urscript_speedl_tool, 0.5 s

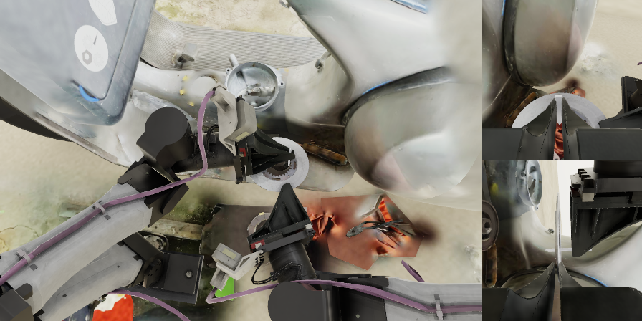R 43 541 155, -33 11 94, 0 -99 12, 4. L 49 516 217, 99 0 10, 10 -12 -99, 5. Camera 736, -5 93 37, 100 6 0

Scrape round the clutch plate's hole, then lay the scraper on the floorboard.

speedl(in_tool([-0.001, 0.000, -0.001, 0.00, -0.01, 0.00]), a=5) # right
rq_move(255) # right
speedl(in_tool([-0.002, 0.035, -0.027, -0.04, -0.08, -0.01]), a=5) # left
rq_move(255) # left
